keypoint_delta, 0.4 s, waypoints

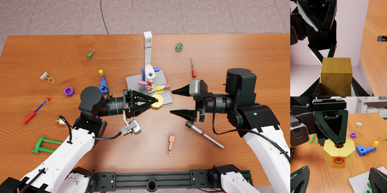R 95 497 182, -96 26 13, 14 1 99, 64. L 25 516 190, 99 1 13, -1 100 -2, 27. Camera 795, 1 93 38, 100 -1 0

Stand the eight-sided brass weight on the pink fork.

R500501500499500495501501504 L500495502500471501500525499
